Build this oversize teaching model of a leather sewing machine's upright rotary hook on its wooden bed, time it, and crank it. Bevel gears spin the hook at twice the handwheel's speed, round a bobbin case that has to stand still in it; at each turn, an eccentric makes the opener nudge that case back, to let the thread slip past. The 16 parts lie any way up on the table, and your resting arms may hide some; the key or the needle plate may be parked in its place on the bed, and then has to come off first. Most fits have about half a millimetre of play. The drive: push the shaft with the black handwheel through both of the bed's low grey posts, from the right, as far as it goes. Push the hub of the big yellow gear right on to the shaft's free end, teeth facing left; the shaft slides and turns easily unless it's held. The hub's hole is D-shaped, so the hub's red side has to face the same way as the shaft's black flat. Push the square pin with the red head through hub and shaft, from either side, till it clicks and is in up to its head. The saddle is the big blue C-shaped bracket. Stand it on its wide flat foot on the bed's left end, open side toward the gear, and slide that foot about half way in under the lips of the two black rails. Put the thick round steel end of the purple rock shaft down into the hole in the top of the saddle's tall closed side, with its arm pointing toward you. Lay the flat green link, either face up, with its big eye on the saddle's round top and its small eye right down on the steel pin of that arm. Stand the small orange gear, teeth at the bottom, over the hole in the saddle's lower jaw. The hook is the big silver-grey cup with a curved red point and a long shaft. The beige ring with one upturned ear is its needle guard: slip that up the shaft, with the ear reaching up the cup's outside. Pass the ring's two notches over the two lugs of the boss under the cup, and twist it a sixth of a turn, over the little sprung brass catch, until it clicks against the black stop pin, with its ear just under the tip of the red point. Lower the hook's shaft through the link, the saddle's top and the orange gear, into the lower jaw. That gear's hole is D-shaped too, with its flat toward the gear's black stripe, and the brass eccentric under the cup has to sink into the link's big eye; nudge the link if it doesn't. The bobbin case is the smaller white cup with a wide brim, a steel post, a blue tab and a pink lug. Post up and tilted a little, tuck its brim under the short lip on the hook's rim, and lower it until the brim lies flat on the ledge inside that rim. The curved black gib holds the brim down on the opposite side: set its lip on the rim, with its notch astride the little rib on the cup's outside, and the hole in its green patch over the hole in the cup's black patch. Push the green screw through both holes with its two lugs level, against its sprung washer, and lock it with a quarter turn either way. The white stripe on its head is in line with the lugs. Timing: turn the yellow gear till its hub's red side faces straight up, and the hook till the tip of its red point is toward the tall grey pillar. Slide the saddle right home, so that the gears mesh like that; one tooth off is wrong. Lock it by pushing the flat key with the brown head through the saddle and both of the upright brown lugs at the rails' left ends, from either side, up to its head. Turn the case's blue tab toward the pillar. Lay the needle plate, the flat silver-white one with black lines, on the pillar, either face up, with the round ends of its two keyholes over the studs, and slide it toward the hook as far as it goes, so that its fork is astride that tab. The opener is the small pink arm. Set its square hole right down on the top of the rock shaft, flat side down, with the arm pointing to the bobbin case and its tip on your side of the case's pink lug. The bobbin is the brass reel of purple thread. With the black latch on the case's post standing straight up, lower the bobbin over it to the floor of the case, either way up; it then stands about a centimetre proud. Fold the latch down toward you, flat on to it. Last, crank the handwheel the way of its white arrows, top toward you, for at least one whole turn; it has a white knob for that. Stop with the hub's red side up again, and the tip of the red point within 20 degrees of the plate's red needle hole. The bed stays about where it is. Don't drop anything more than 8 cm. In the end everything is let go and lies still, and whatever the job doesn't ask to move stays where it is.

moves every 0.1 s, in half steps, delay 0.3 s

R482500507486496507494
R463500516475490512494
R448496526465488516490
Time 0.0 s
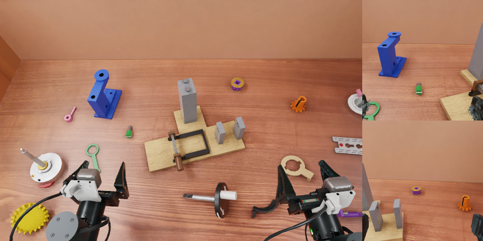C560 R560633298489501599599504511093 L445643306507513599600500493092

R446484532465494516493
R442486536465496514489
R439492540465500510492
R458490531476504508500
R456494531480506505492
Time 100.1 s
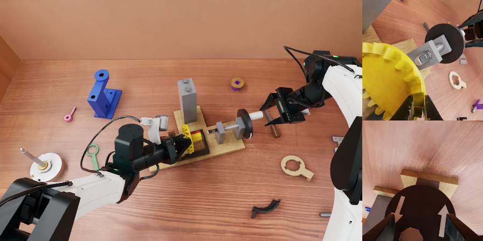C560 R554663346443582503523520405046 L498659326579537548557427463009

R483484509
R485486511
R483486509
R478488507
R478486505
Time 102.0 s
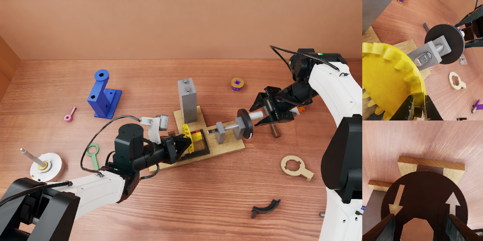C560 R547662345442582499523516404046 L498659327579537549557427462009

R500486500
R500486500
R500486500
R500486500
R500486502
R500486502
R500486502
R500486502
R500486502
R500486502
R500486502
R500488502
R500492500
R500500500
R500504500
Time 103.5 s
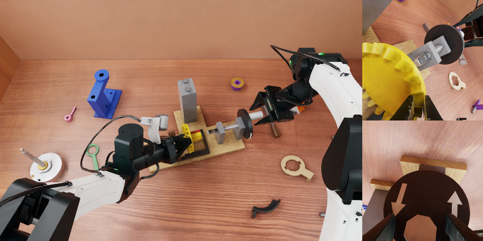C560 R547661346442582501523517404046 L498659327579537549557427462009

R500504500
hold
hold
hold
hold
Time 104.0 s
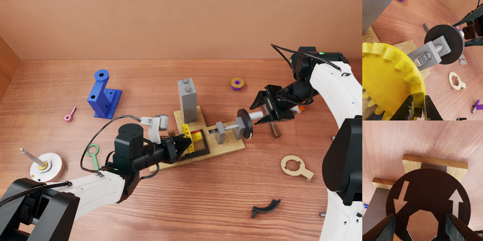C560 R547660346442582501523518404046 L498659327579537549557427462009

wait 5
R500502500
R500500500
hold
hold
hold
hold
R500500500500500500460
R500500500500500500460
R500500500500500500478
R500500500500498500480
R500500500500498500480
R500500500500498500480
hold
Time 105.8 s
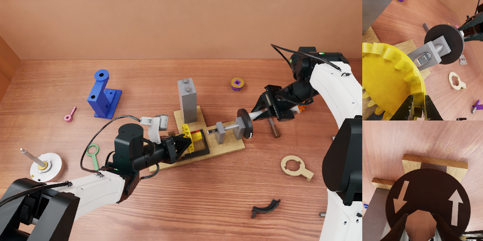C560 R547660346442582501523518404021 L498659327579537549557427462009

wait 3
R499502510
R495502516
R493504520
R494508526
R494510526
R492512527
R493512522
R495510518
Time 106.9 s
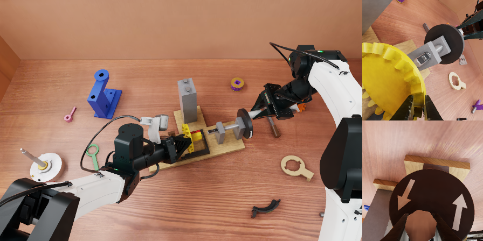C560 R547661348443582501523517404021 L498659327579537549557427462009

R495508514
R497508512
R497506512
R497506512
R497506512
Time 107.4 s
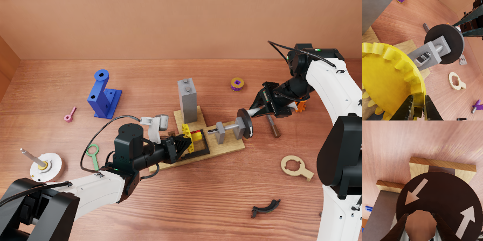C560 R546661349443582501523517404021 L498659327579537549557427462009

R497506512
R497506512
R497508512
R497506512
R497506512
R497506512
R497508512
R497506512
R497506508
R496506506
R496506506
R496506506
R496506506
R496506506
R496506506
R496506506
R496506506
R496506506
R498504504
R498504502
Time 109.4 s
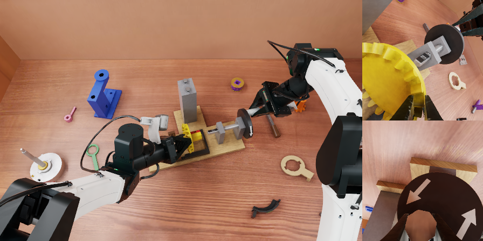C560 R546661350443582501523517404021 L498659327579537549557427462009

hold
hold
L506502502504502500492
L512502501508504497492
L518504501510504497492
L516520495
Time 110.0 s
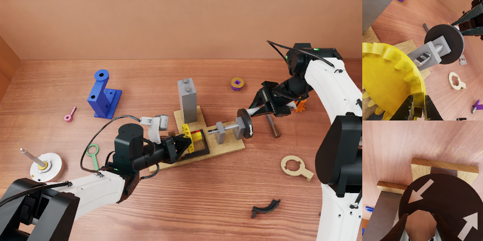C560 R546662350443582501523517404021 L498658327579536549557427462009

L512530493
L508528495
L510524497
L510522499
L508520499
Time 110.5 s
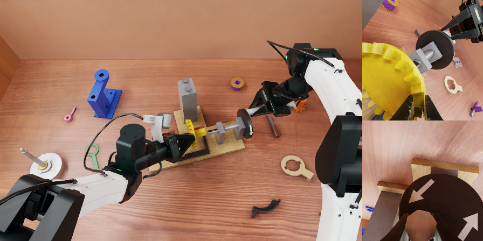C560 R546662350443582501523517404021 L501656327581531550555429456009

L504518502
L502516502
L502516502
L502516502
L502516502
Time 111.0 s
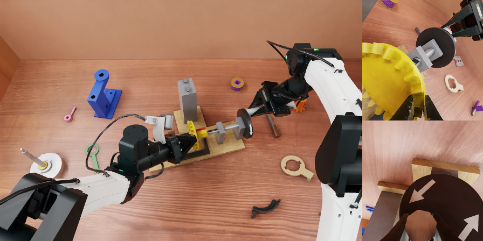C560 R546662350443582501524518404021 L502657327581532549555429456009

L502516502
L502516502
L502516502
L502514500
L502506500
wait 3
L504500502
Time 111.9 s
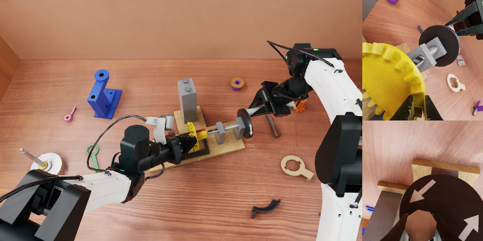C560 R546662350443582501524518404021 L502659327580533549556428458009

L506502502
L504502502
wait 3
L504500502
L506500502
L508498501
L506500502
L506500502
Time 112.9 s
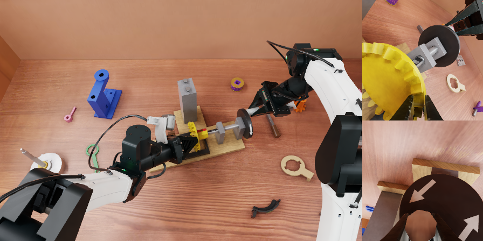C560 R546662350443582501524518404021 L503659327581533549555428458009

L506500502
L504500502
hold
hold
hold
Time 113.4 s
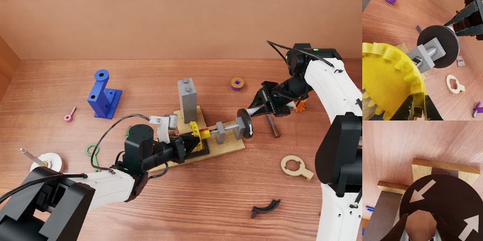C560 R546662350443582501524518404021 L505659328580534549556429458009

L506498500500502498492
L512494499502504498492
L516492497502506498492
L514492495502506498492
L518492497502506498492
L522492497
